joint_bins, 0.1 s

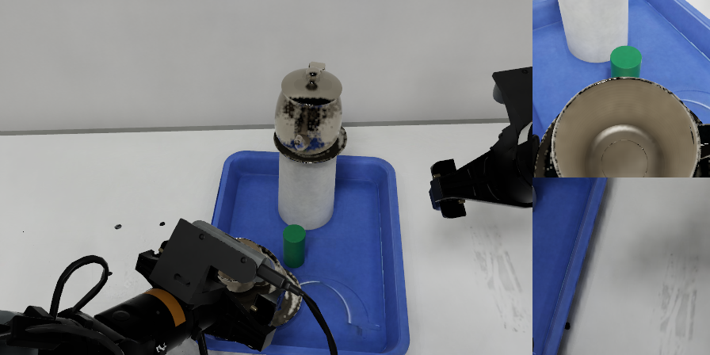R joints 13 95 -68 -2 36 2, 398 -227 180, 50 8 -86, 18 -98 1, 99. L joints -38 105 -40 -6 -28 5, 349 38 100, 67 -49 -56, -59 -81 0, 93. Camera 13 -1 620, 68 1 -73, -1 -100 -3

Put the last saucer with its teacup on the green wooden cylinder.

127 128 128 130 128 126 255 128 128 128 128 128 128 201
